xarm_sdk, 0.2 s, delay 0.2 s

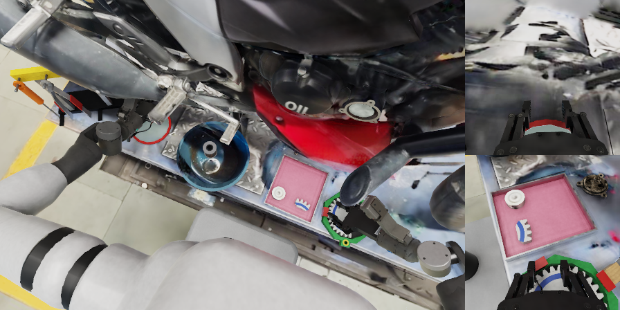R 312 -204 63, 26 72 -65, 94 -33 0, 34. L 442 453 34, 80 1 -59, 0 -100 -1, 42. Camera 106 39 904, 28 12 -95, 38 -92 0
right.set_servo_cartesian([312.2, -203.7, 62.6, 179.7, -49.5, 70.7])
right.set_gripper_position(402)
left.set_servo_cartesian([442.4, 452.8, 33.7, -179.2, -53.5, -0.3])
left.set_gripper_position(491)

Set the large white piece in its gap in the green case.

right.set_servo_cartesian([298.9, -143.4, 66.1, 179.7, -50.1, 83.4])
right.set_gripper_position(448)
left.set_servo_cartesian([442.4, 452.9, 33.6, -179.2, -53.6, -0.3])
left.set_gripper_position(500)
